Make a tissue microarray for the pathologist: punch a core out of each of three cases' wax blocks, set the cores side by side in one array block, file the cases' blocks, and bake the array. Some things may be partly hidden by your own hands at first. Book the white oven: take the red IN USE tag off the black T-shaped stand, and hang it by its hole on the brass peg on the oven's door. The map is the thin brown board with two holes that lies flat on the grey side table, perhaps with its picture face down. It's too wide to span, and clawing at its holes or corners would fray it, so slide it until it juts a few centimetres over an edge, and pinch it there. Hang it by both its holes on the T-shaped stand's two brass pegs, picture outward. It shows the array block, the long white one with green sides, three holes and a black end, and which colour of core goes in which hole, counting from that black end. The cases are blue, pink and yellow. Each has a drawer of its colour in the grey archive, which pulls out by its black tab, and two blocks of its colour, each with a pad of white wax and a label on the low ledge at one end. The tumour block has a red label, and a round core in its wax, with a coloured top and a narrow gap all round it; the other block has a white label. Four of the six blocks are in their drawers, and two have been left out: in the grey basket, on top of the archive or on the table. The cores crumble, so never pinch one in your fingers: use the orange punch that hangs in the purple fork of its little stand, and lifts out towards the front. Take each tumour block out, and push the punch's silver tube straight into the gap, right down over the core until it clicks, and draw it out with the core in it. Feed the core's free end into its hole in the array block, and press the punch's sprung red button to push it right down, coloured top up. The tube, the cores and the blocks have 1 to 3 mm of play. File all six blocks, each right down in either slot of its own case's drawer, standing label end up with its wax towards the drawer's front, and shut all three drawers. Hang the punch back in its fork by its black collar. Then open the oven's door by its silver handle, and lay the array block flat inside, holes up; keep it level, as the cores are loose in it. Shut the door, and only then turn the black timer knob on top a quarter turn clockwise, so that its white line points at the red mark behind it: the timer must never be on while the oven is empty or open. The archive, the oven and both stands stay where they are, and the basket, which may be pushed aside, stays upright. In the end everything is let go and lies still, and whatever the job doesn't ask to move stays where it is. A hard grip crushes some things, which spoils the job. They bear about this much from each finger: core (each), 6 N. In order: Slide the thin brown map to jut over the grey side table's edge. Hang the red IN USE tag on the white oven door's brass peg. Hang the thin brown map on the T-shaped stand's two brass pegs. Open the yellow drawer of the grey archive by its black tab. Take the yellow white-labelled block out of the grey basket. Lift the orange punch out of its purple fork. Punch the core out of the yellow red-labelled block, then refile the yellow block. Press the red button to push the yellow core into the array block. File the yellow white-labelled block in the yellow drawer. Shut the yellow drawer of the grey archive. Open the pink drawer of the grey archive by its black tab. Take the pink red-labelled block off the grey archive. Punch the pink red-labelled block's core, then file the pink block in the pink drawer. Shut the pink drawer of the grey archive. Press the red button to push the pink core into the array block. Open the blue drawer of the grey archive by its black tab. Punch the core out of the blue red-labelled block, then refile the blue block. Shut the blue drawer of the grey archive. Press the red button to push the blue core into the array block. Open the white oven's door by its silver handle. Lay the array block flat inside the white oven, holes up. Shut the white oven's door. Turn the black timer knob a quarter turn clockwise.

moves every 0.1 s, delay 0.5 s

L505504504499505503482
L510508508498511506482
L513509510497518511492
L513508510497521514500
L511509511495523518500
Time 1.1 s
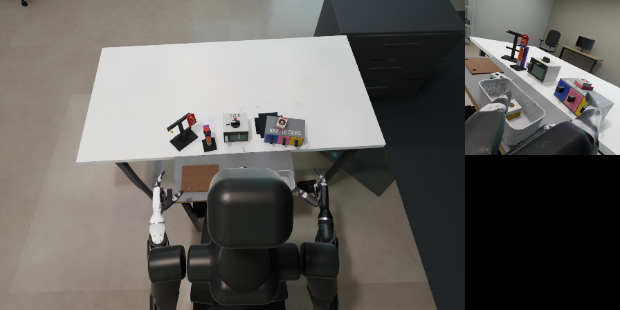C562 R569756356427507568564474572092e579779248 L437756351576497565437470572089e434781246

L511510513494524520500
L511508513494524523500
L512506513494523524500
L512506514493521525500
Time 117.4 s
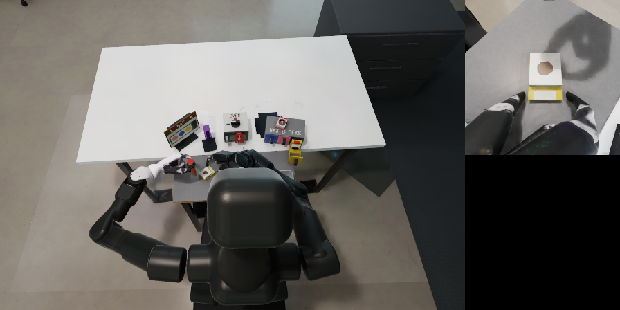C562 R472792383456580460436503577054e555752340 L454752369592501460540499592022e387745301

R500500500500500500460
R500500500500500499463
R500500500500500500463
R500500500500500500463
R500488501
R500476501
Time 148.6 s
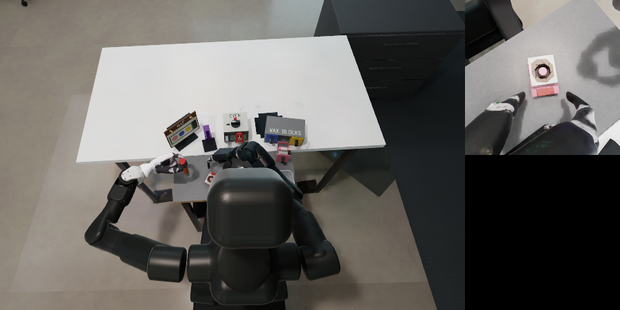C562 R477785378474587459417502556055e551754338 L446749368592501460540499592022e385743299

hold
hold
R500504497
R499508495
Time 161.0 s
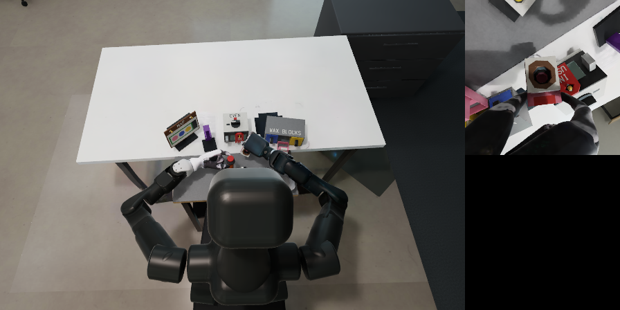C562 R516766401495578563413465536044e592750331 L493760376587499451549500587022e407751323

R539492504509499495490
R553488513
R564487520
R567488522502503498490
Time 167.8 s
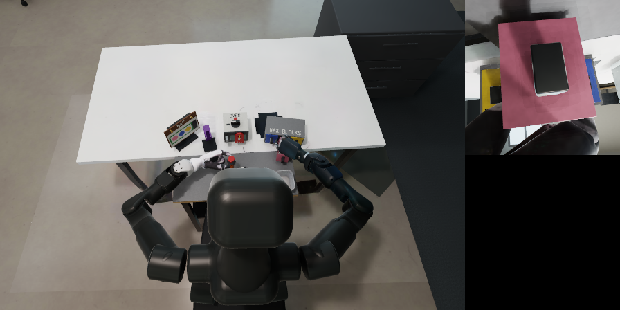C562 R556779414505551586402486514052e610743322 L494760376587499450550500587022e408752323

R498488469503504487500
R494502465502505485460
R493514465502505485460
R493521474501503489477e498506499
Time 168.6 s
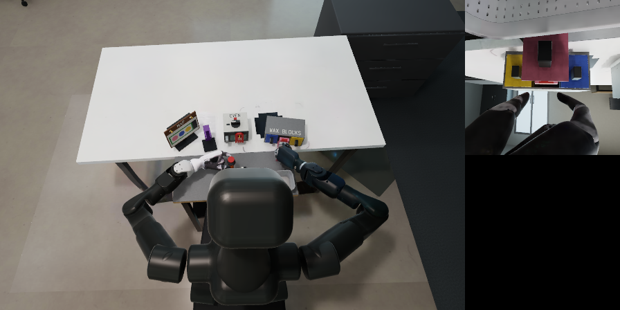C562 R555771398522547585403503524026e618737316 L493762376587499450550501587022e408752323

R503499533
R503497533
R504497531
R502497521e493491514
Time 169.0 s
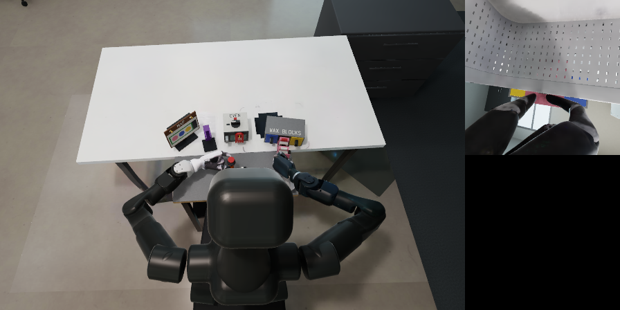C562 R554777394529544585404512527012e616739317 L493762376587499450550501587022e408752322

R501497518e494490513
R502496518
R504496518
R503498515
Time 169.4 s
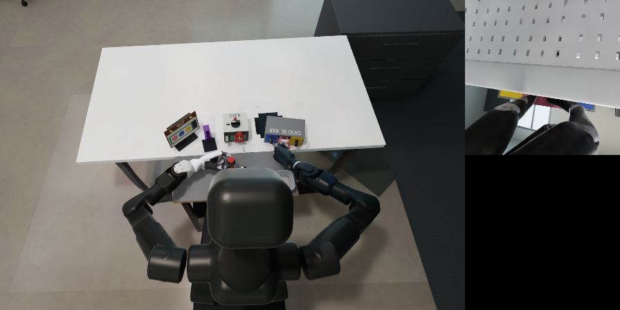C562 R555778405529544585404512526012e613738322 L493762376587499450550501587022e408752322

R502498511
R502498509
R502498509
R502498510501500499500
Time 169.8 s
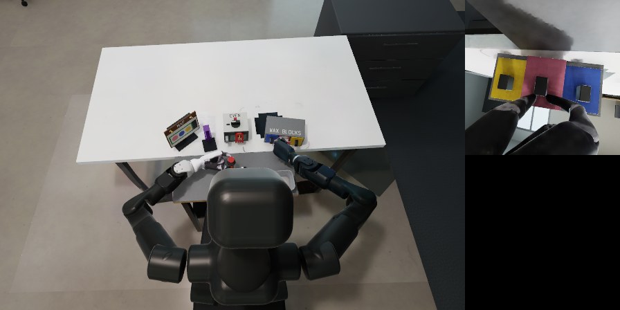C562 R555778412529545585404512526012e610736326 L493762376587499450550501587022e408752322

R502498510e496493507
R502498508e497492507
R502496506
R502496504
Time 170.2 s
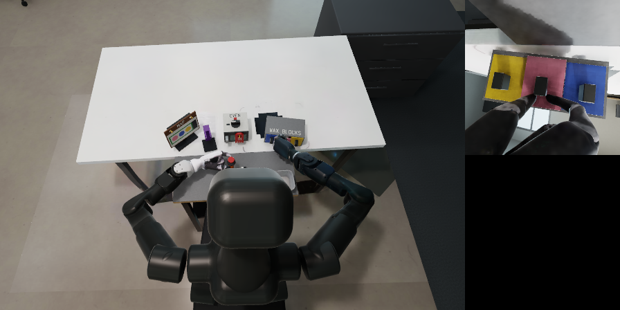C562 R556778415529545585404511526012e608736328 L493762376587499450550501587022e408752322

R502498503
R502498503
R502498503
R502498503
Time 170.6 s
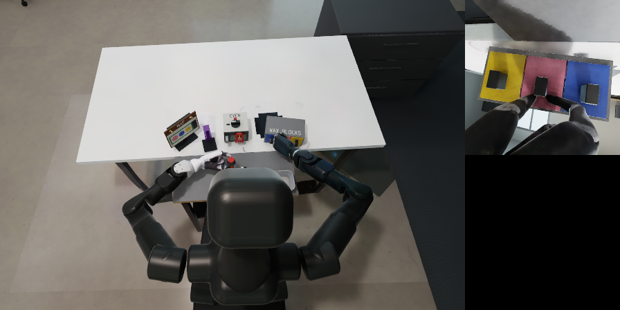C562 R556778418529544585404513526012e607734330 L493762376587499450550501587022e408752322

R502498503
R502498503
R502498503 L500500499499499501490
R502498503 L499500498
R502498503 L499501499
R502498503 L498502500
R502498503 L498502501
R502498503 L498502501
R502498503 L499502501
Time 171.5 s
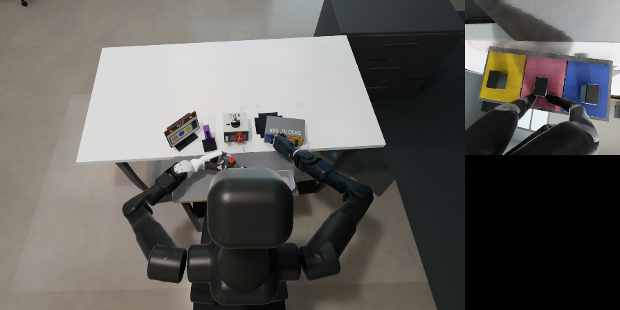C562 R556778418529544585404513526012e607734330 L494761376587499450550501587022e408752322

R502498503 L499503501
R503498503 L499503501
R502498503 L500503500
R502498503 L500505500
R502498503 L500508500
R502498503 L500506500
R502498503 L500508500
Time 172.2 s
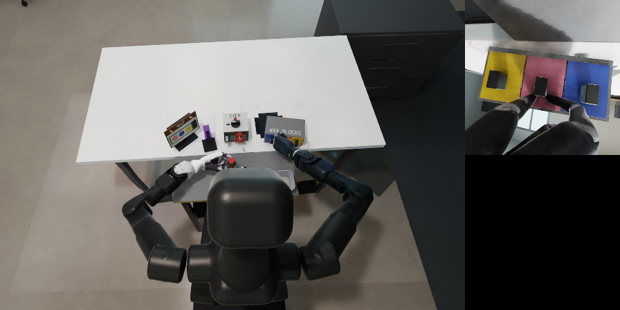C562 R556778418529544585404513526012e607734330 L494762375587499450550501587022e408753322

R502498503 L501508499
R502498503 L502505499
R502498503 L502502499
R502498503 L501501499
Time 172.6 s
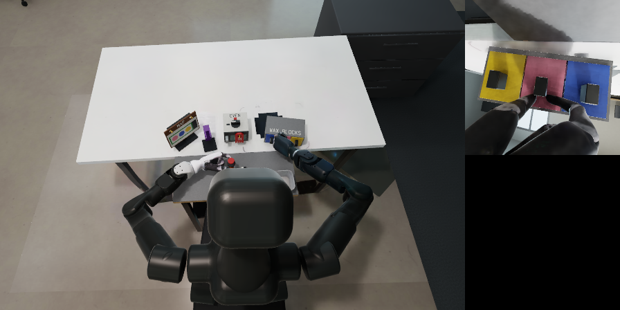C562 R556778418529544585404513526012e607734330 L493764376587499451549502587022e408753322

R502498503 L501501499
R502498503 L501501499
R502498503 L501501499
R502498503
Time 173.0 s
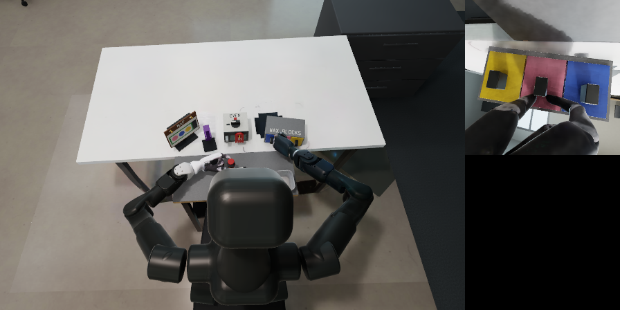C562 R556778418529544585404513526012e608734330 L493766376587499452548502587022e408754321

R502498503
R502498503
R501493492
R500487482500501500500
R491483476499500504500
R487481477498501506500
R478477476496501513500
R471473474494500518500
R466472474491500524500
R462472475488500527500
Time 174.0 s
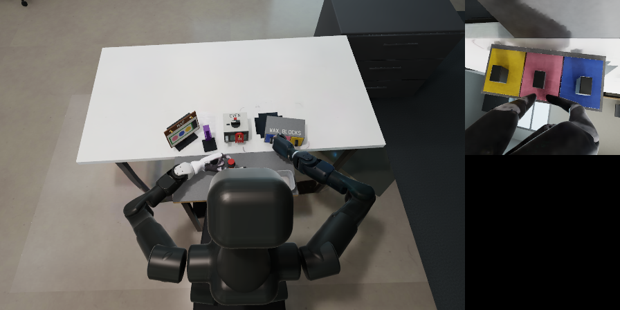C562 R554775414528545585404511526012e609733329 L493766376587499451549502587022e409754321

R461473478487500528500
R461474480486500528500
R460476481485499528500
R460478482484498528500
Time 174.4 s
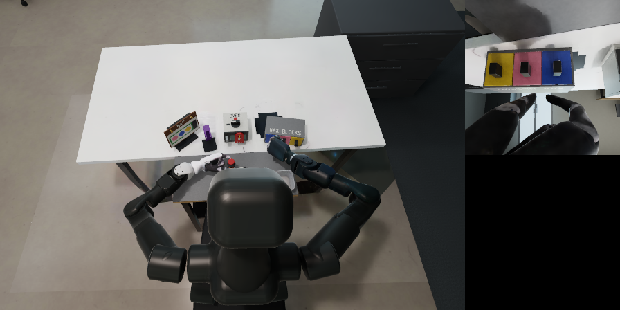C562 R544767403518558580404494527012e612732327 L493766376587499451549502587022e409754321

R460480483483497527500
R459482484482497526500
R457483484482496525500
R455484484481495525500
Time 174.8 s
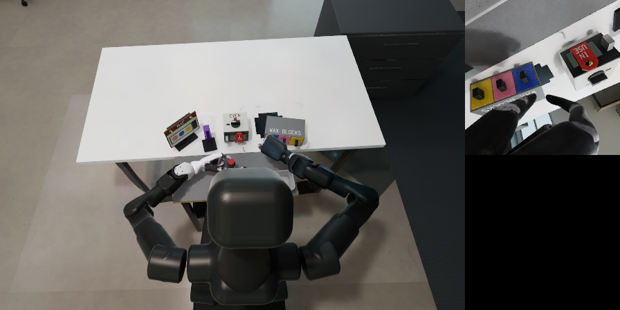C562 R530756394493575565412464532012e610734327 L493766376587499451549502587022e409754321

R457489484483495522500e469529505
R460493486485495519500e468529503
R462502484489496512500
R464506484493497507500
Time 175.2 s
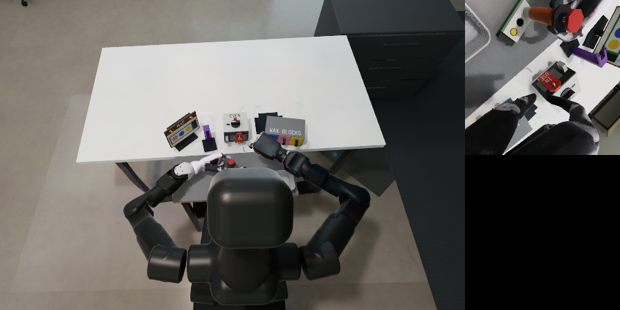C562 R515749387462582543428445541012e605739329 L493766376587499451549502587022e409754321

R478513489497498504500
R490521495
R499523499e495517489
R502521501e496514490
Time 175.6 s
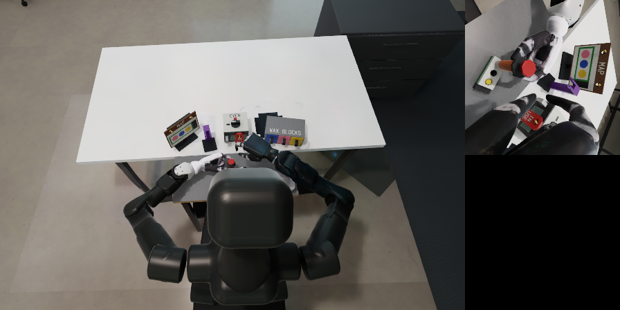C562 R500744381438575522441437550012e595748331 L493766376587499451549502587022e409754321

R500517500
R501518500
R501512500
R501507500
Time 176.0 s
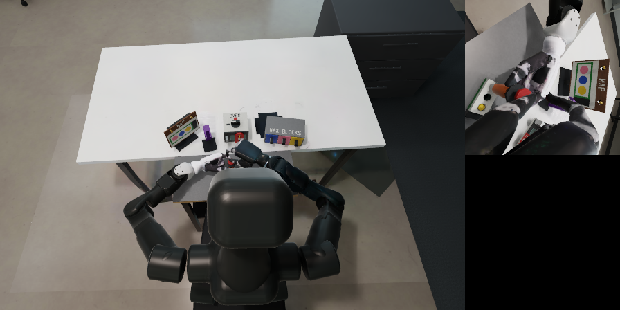C562 R492749377434573517442436551012e589754330 L493766376587499451549502587022e409754321

R501506501
R501506501
R501506500
R501506501
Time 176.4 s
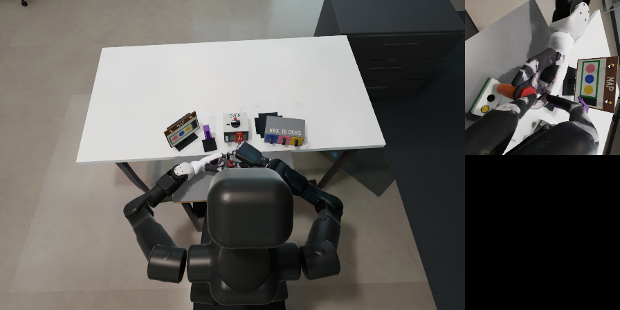C562 R492754377433572518444435551012e589757327 L493766376587499451549502587022e409754321

R501506501
R501506501
R501491501
R501477501
R513466501
R525461501
R535476509505502496523 L500492501
R536492516508504493523 L499484503500499499490
R535503517511504487513e521487495 L499479503
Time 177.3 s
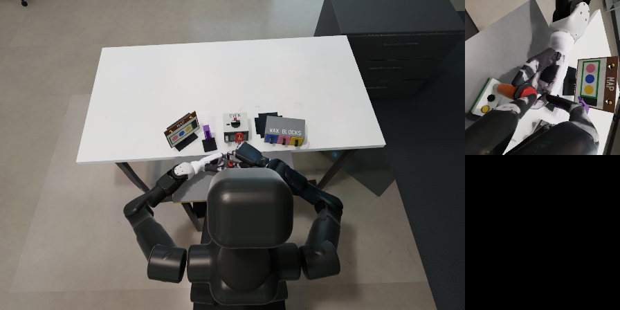C562 R492754377434573517443437552012e589757328 L493766376587499451549501587022e409754321

R534508517514505483505 L498478504
R533512518517505480500 L492476503504495500490
R533515519519505477500 L488475502507492500490
R531517520519504475500 L483475501508489499490e482499483
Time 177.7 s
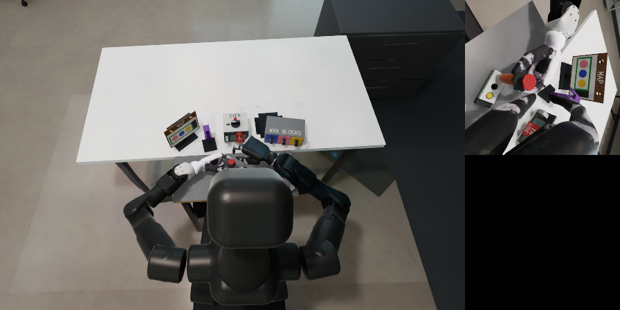C562 R500744378435574518442437551021e595751329 L494765375587499451549503587022e408754321

R529517520519503474500 L482477500508488499490e483501481
R526517520518501474500 L482478499507489499490
R526518520517501474500 L482478499506490499490
R525519522517500473500 L481476500505492499490
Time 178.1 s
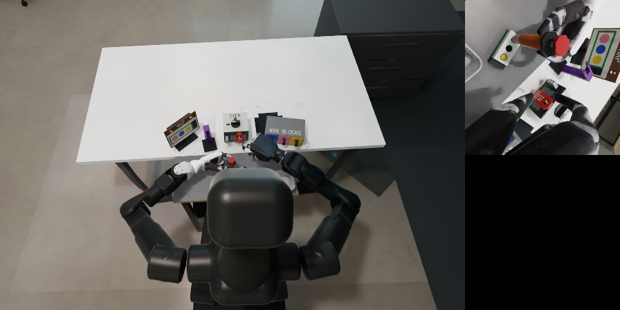C562 R512749385455581538430442542026e601747328 L493759375589499453547501589022e406752321

R523521522516499473500 L481476500504494499490
R522522525514498474500 L487484501503496499490
R521522526513497476500 L493492502
R520522527510497479500e495486512 L497496502
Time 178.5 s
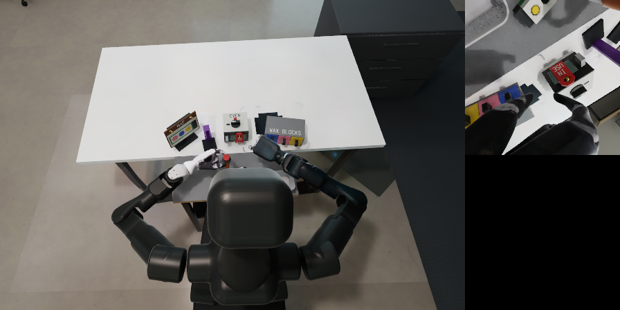C562 R522758392486579560413461531026e605742328 L488750374594503467534492594022e400751315

R519522527508498482500e493487513 L498496502
R517514530507499490500 L498496502
R514509530505500497500 L498496502
R509510525 L498496502
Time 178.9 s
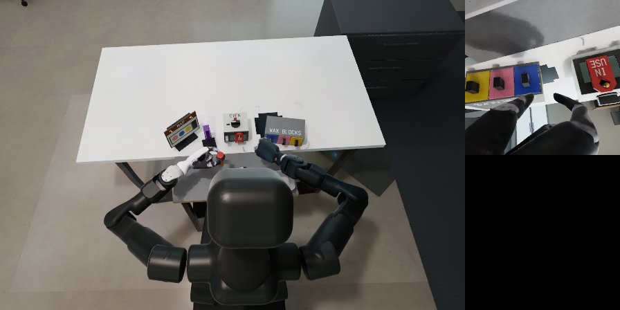C562 R532769401512564576403490524026e605739330 L483745374596504473528488595022e395749312

R505511521 L499497501
R500503513 L499498501
R497498506e497495505
R497496503e499494503
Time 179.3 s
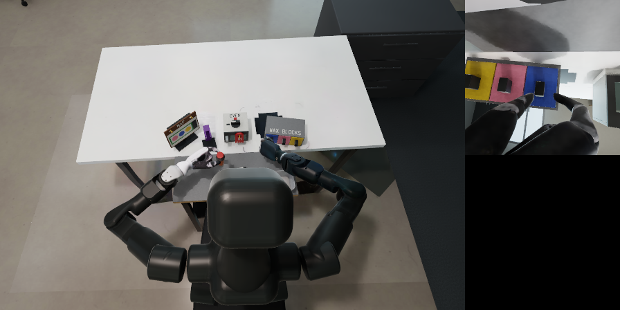C562 R540779411522553582403509521026e603736333 L483745374596503473527488595022e395749312

R497493503
R498493503
R498494502
R499496501
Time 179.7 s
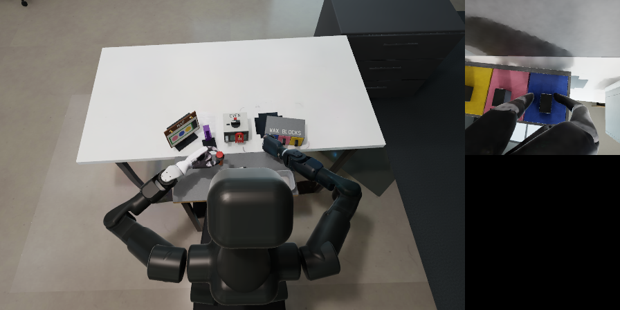C562 R543783417524553581403510522026e600738335 L482744374596503473527487596022e395749312

R499497501
hold
hold
hold
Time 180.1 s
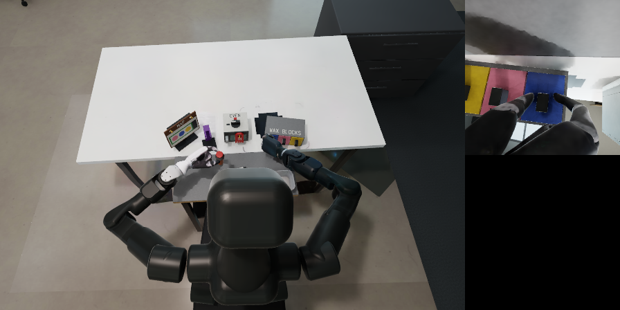C562 R542783417523552582403510521026e599737335 L482744374596503474527487596022e395749312

hold
R500500500500500500471
R500500500500500500471
R500500500500500500492
